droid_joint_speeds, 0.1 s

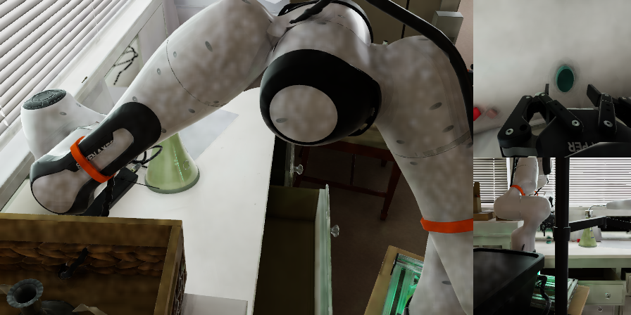R joints 15 34 -6 -99 4 134 4, 661 112 56, 0 1 -100, -4 100 1, 71. Camera 106 516 766, 36 -70 -62, -89 -46 0

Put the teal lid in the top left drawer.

[-0.01, 0.03, 0.01, 0.00, 0.00, 0.03, 0.00, 0.20]
